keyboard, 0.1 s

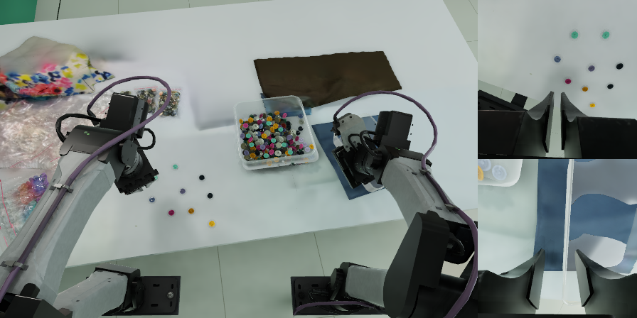R 303 754 310, -5 89 46, 86 -19 47, 41. L -200 671 242, -16 95 26, 86 0 51, 9. Camera 1080, 1 91 41, 100 -2 0

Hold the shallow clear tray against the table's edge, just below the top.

R> r1 x41
